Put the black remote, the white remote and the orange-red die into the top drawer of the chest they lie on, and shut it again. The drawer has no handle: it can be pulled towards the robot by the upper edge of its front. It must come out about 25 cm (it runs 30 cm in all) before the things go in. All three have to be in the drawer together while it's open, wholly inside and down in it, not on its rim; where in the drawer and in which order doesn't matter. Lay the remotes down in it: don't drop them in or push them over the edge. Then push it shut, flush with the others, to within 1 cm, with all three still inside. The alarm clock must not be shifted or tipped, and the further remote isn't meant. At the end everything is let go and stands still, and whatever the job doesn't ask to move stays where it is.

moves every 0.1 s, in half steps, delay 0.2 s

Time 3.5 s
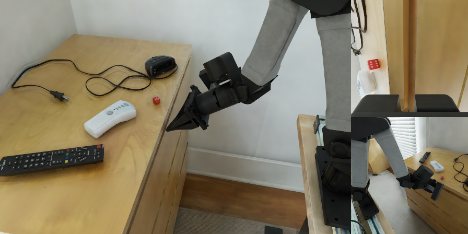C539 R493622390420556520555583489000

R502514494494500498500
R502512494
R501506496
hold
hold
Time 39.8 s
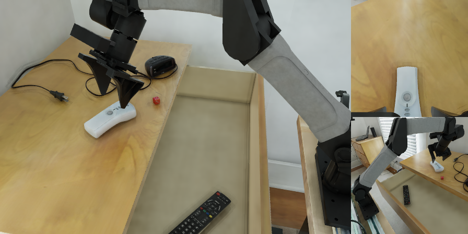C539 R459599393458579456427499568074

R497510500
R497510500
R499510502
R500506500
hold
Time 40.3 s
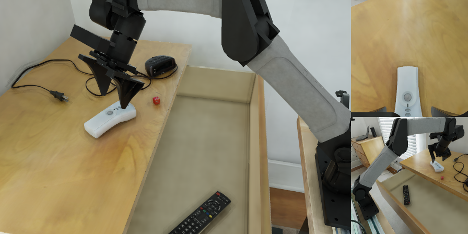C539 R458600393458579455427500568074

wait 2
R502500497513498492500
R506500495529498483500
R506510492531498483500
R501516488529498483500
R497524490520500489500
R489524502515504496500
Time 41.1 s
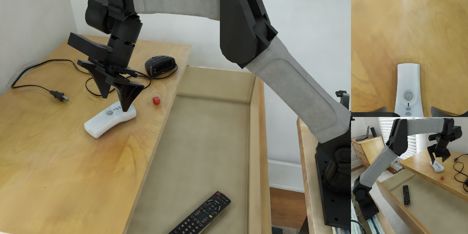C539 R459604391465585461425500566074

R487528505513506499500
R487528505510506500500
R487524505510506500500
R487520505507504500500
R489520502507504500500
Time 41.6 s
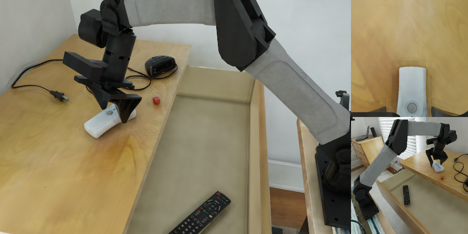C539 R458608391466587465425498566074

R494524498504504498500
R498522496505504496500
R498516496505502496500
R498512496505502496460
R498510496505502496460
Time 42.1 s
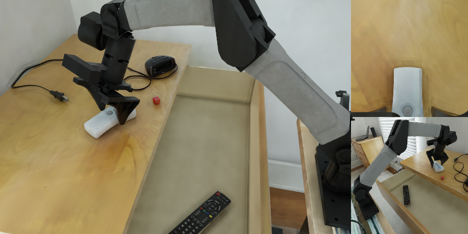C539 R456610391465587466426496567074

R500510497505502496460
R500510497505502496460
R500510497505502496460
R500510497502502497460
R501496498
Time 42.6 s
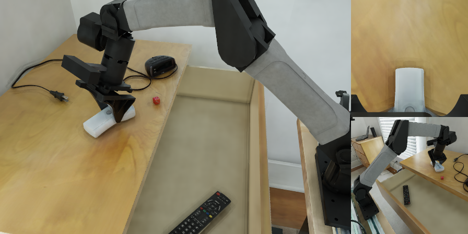C539 R456610391465588467426496567047

R504484498
R511460495
R519438491
R524422490
R528408488
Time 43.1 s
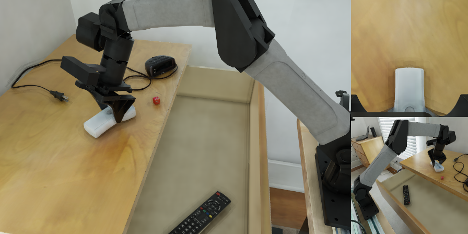C539 R457610390468589467426498567047

R519410491503500507490
R511414495503500510490
R507434497503500510490
R507452497503500507490
R505458496
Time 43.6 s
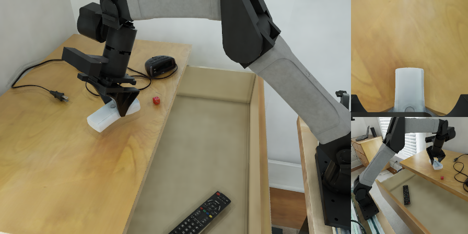C539 R460603389468589467426498567047

R501454498503500507490
R497452500501500508490
R497462500503500507490
R497478500
R497494500
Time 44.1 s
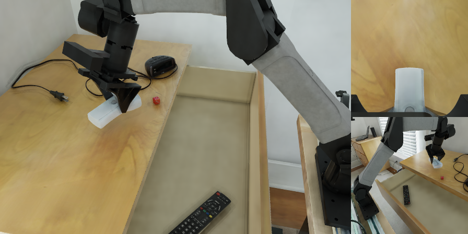C539 R461599389467589468426497567047

hold
R497506500
R497506500
R497506500
R500506500
R500508500
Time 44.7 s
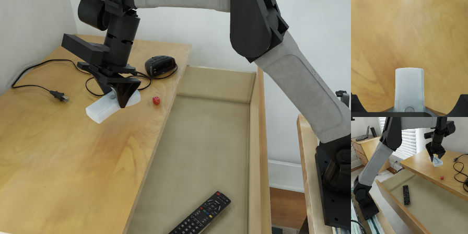C539 R461597389466589469426495567047

R500508500
R500508500
R500508500
R523508502
R547506503
R574504503498502499490
R582484511
R574468523505502513490
R570468525506502516490
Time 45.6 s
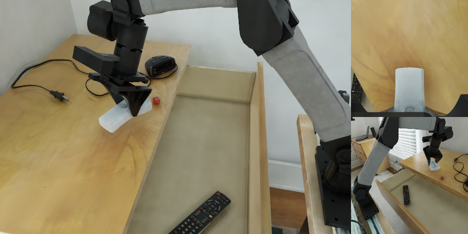C539 R472602387472590466427503568047

R568476521507500515490
R574488513505498511490
R552492509503496510490
R554494511503496510490
R560494512503496510490
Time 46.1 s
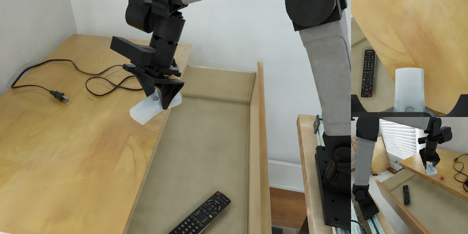C539 R489599390469590468429500571047

R579498509503498510490
R561494506503498507490
R558504508504498508490
R558516508504496508490
R575528504501496506490
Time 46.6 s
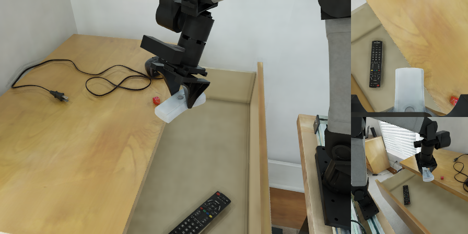C539 R501599392466589470431498572047

R560520505501498506490
R543532508504498508490
R531546507506496509490
R538564505504498508490
R529548508504498508490
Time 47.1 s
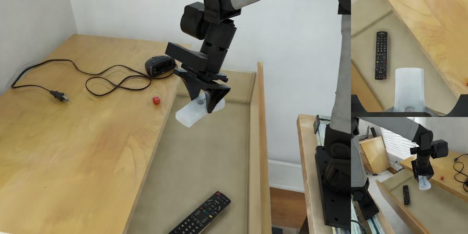C539 R514606392467589469431500573047

R514554512506498509490
R496562512508498510490
R497584508506498509490
R500574503
R500578503
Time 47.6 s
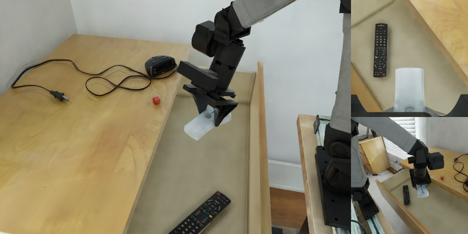C539 R518618392465589471432497573047

R496578509503498507490
R496592509503498507490
R499574504
R499574502
R497574505503498507490
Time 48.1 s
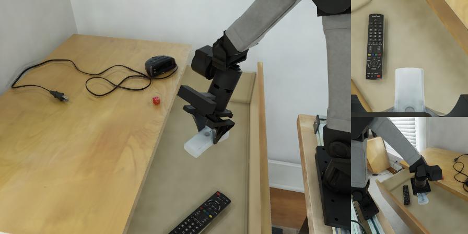C539 R519634392466589470432499574047

R497586505504498505490
R501594498
R503588500
R500562503504498505490
R498552503504498505490
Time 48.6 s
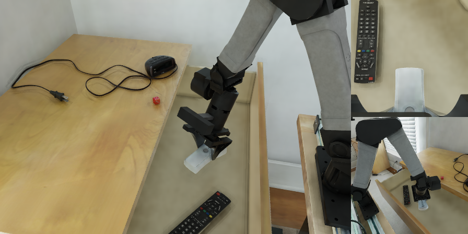C539 R519649392466589470432499573047

R498546503504498505490
R502542501
R504538498
R503532500
R500528500
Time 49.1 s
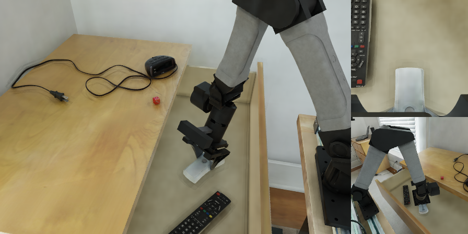C539 R518657392465589470432498573047

R503528500
R503526500
R500522500
R500522500
R500520500
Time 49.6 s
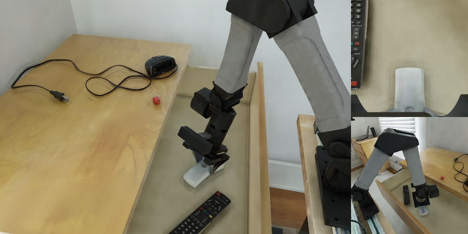C539 R518661392464589471432497573047

R503516500500498503529
R504514498500498503529
R504514498500498503528
R506512495499498502508
R507510493
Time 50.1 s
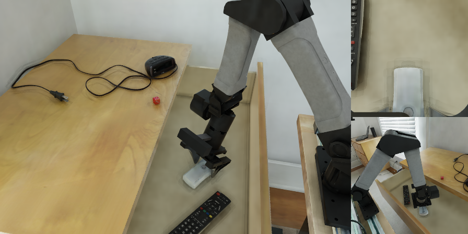C539 R517663393463589472432495573075

R507510493
R509510494
R509506494
R506502495
R503500495
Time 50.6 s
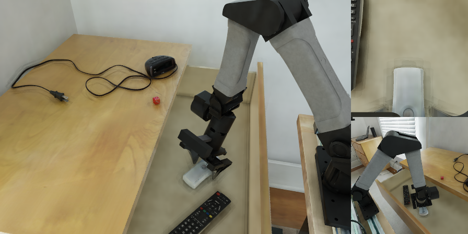C539 R518664393463588471432495573074

R502500497
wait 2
R501476498
R501454498
R500412500
R493376507
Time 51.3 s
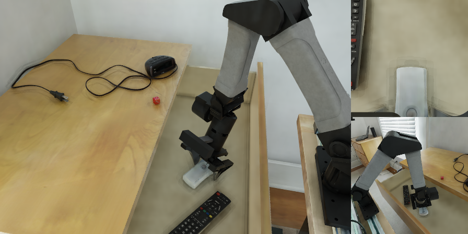C539 R519663391464588470432497573074

R490354510503504500462
R498350503500508497462
R509354491494510491476
R511356488491514489500
R511354488491514489508
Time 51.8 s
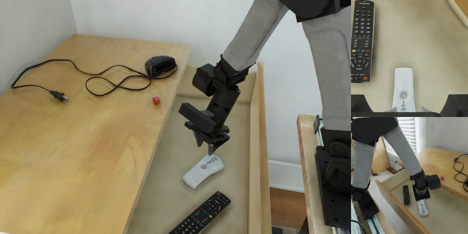C539 R517638394461588473433492574028

R511352488492516487500
R504354491492516487500
R498356496492518487500
R471374509491520484500
R452392520493522483500
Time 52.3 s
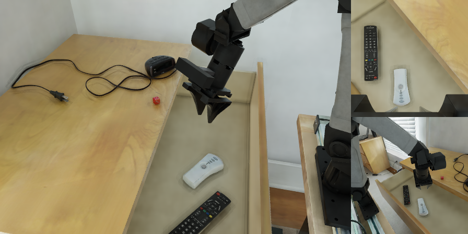C539 R514610397459588475439494579035

R440434526493520483500
R444478524489518480500
R453506521488518479500
R478510511491514481500
R472508515498512486500
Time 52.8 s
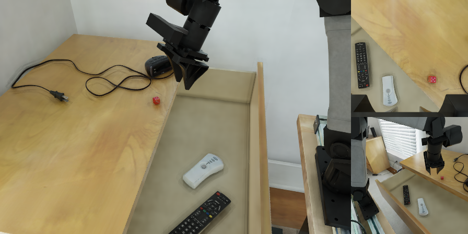C539 R499596404459588476445497584035

R471508517498510489500
R460512523500510490500
R462516522501510491500
R476512513501508491500
R483508510501508491500
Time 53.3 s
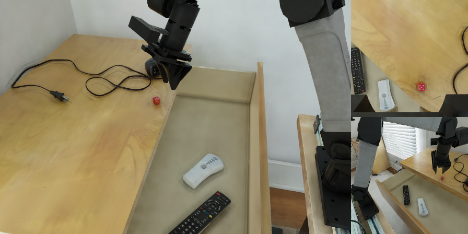C539 R491599409461589476449501586035

R486504510500508493500
R486506510502506494500
R488508506502506494500
R489508505501506491500
R487506505503504492500
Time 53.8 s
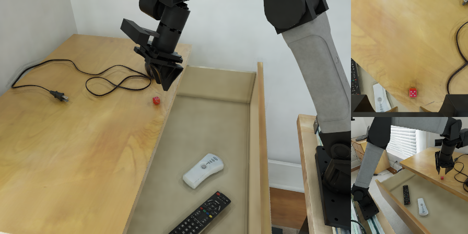C539 R488601411461589476451502587035

R485506507502504494500
R493504503502504494500
R499502502502504494500
R501498498502504494500
R500498500502504494500
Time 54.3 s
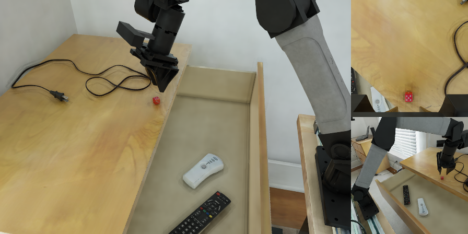C539 R485603412462589476452503588035

R501498498502504494500
R496512495503496495500
R491524491503490495500
R491528491502488497500
R492532494501490498500
R493530500503494500500
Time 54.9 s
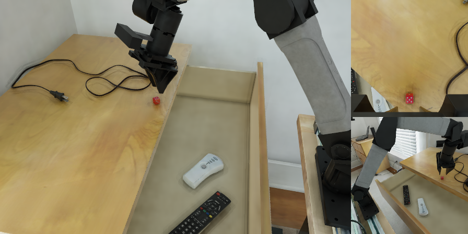C539 R484605411464590476450504587035

R493526503
R496524499
R497526498
R497526498
R497524500
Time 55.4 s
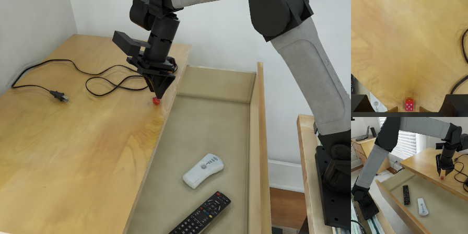C539 R483608411464590476449503586035

R497526500
R498526499
R500522497
R501518498
R501514498
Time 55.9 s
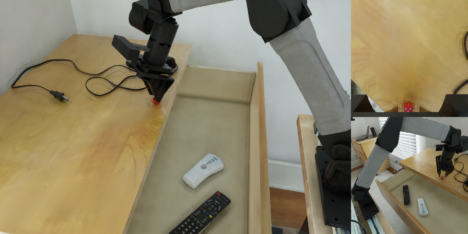C539 R483610411464590476449503586035

R501512498
R503512500
R503512500
R503512500
R501508498
R500504500
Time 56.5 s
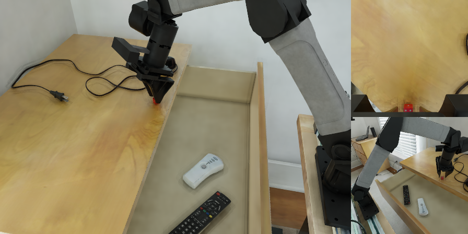C539 R483611411465590476449503586035

hold
hold
hold
hold
R500498500500500500465
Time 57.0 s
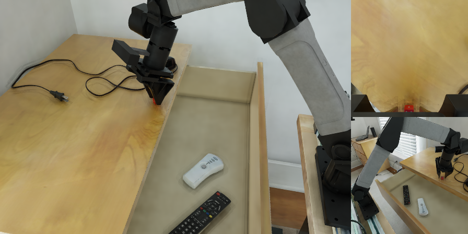C539 R483612411465591476448503585035

R500498500500500500465
R500498500500500500479
R500498500500500500488
R500498500500500500489
R500498500500500500489
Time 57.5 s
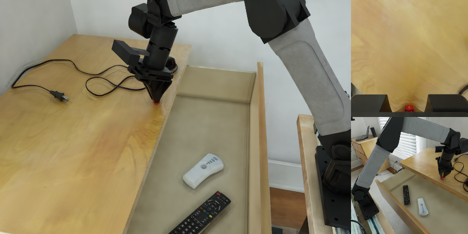C539 R483612411465591476448503585012

R501486498
R502474497
R509450494
R514428490
R518412488
R523402484
R517412490505500506490
R508432496505500506490
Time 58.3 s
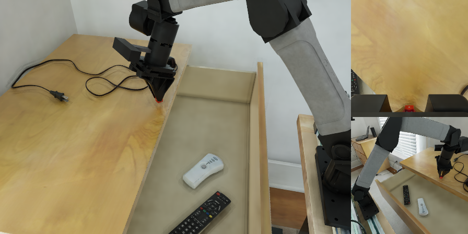C539 R486607408468591473448507585012

R506456499504500505490
R503470500
R502470501
R500470503
R500470503
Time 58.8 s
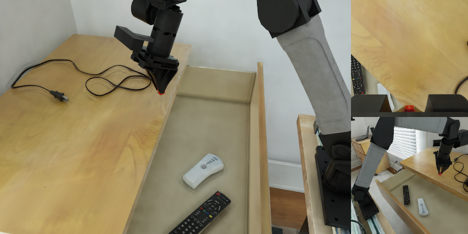C539 R487602407467591474448505585012

R498472503504500505490
R496480502
R496490502
hold
R500504500
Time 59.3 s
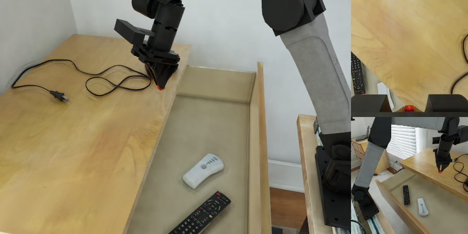C539 R487598407465591476447503585012

R500504500
R500504500
R500504500
R498504499
R498504499
R500504500
R500504500
R500504500
R520504509498512499490
R543504518498526499490
R569504526498540499490
R587498536500550500490
R561490535505542503490
R554490538507542505490
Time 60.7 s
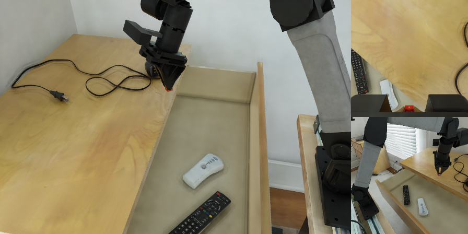C539 R496600409464591478459506591012

R557496537505544503490
R552502527503536500490
R563506532503542500490
R570508536503548500490
R556508525503538500490
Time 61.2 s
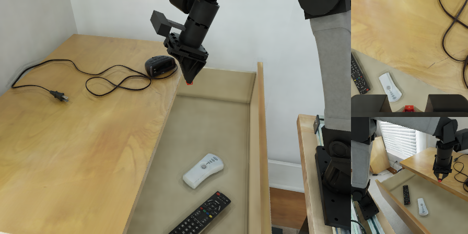C539 R507599415459591489481504598012

R554512528503542500490
R551518528504546501490
R558530526503554500490
R561536528503560500490
R551542531504562501490
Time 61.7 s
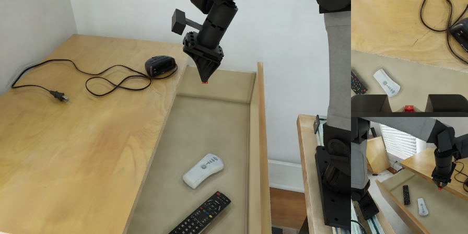C539 R519602419458591499507504600012

R541546529506562502490
R529554525506562502490
R522560525506562502490
R514570525508558503490
R510582521506552502490
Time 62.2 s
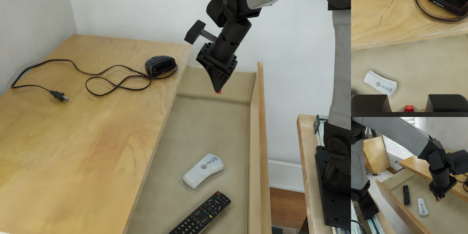C539 R528613421462592513541504591012

R506596516503538502490
R506608512502524501490
R504610508502516501490
R504578508502510501490
R503574510503508502490
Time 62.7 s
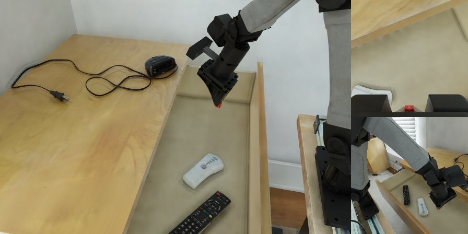C539 R529629423465591521557503582012

R503578510504508501490
R505598503502506501490
R512584494498506499490
R511582491498506499490
R508576499502506501490
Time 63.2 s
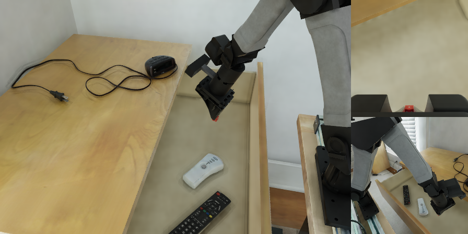C539 R529643424465591522558502582012

R505566503502506501490
R507568497500506500490
R508560496500506500490
R507550500502506501490
R508546499500506500490
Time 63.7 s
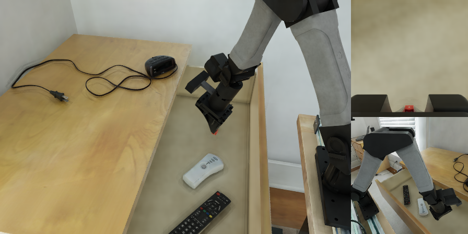C539 R529654424465591523558502582012

R508540499500506500490
R508538499500506500490
R508536499498506499490
R508534499498506499490
R507530500500506500490
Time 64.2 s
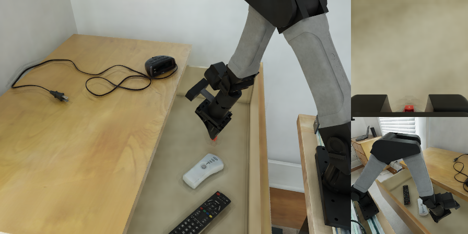C539 R529660423465591523558502582012

R507530500500506500490
R508530499498506499490
R508526496498506499527
R510520497498506499527
R510514497498506499524
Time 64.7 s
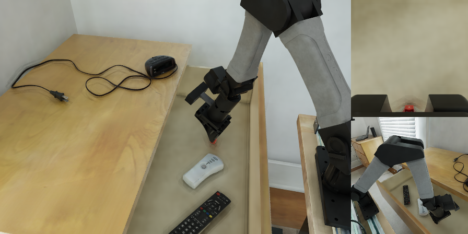C539 R529663424465591523558502582014

R509514494498506499500
R509516494498506499500
R509514494498506499500
R510514492497506498500
R510512492
